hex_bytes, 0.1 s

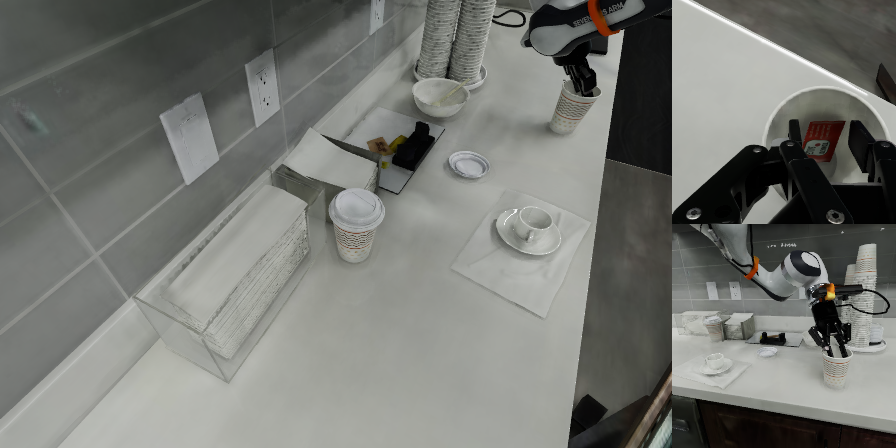R 612 466 869, 61 79 1, 0 1 -100, 39. Camera 576, 0 74 67, 100 -1 0

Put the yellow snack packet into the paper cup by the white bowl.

8388037728008008008D8
